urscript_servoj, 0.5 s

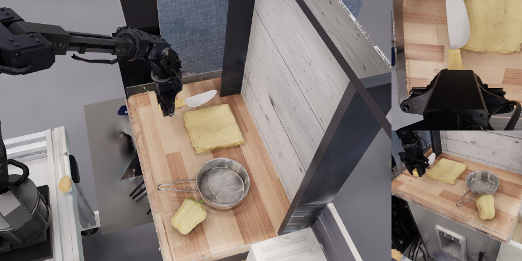R joints 30 20 16 1 52 24, 291 167 48, 1 1 -100, 10 -100 -1, 26. Camera 222 -333 673, 15 56 -82, 97 -26 0
servoj([0.5222, 0.3406, 0.2834, 0.0104, 0.9131, 0.4200])
rq_move(135)

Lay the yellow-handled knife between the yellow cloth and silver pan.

servoj([0.2080, 0.2855, 0.3554, 0.0176, 0.9054, 0.2657])
rq_move(255)
